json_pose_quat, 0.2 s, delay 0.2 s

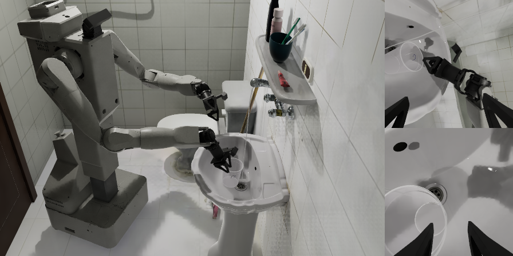R 819 -22 149, 56 7 -83, 0 -100 -8, 40. L 674 181 319, 68 -68 -28, -4 -42 91, 89. Camera 1200 -1402 1368, -32 76 -56, 92 39 0
{"right": {"position": [0.819, -0.022, 0.149], "rotation": [0.039, -0.956, 0.014, -0.291], "gripper": 0.040}, "left": {"position": [0.674, 0.181, 0.319], "rotation": [0.509, 0.780, 0.179, 0.316], "gripper": 0.089}}

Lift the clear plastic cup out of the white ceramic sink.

{"right": {"position": [0.835, -0.013, 0.115], "rotation": [0.031, -0.956, 0.005, -0.292]}, "left": {"position": [0.674, 0.180, 0.318], "rotation": [0.511, 0.778, 0.182, 0.316]}}
